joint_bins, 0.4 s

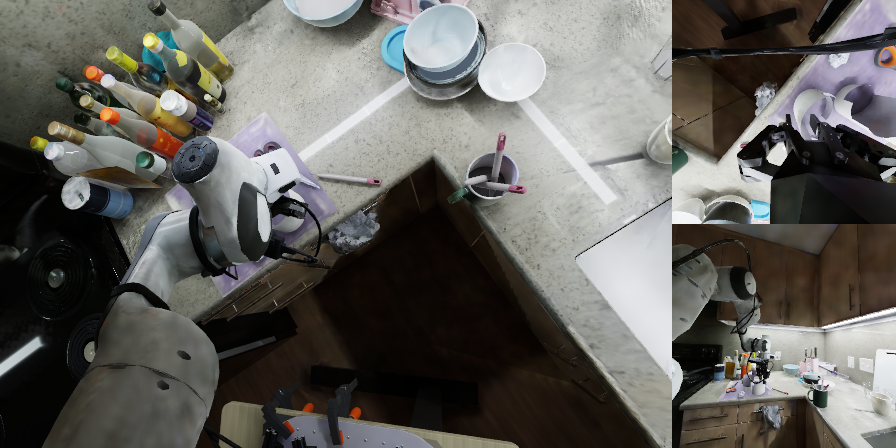R joints 2 21 8 -115 -3 135 27, 590 107 90, -2 0 -100, 24 97 -1, 38. Camera 450 -201 852, 14 26 -96, 3 -97 -26

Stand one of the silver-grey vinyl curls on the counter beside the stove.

130 128 126 128 129 128 127 109
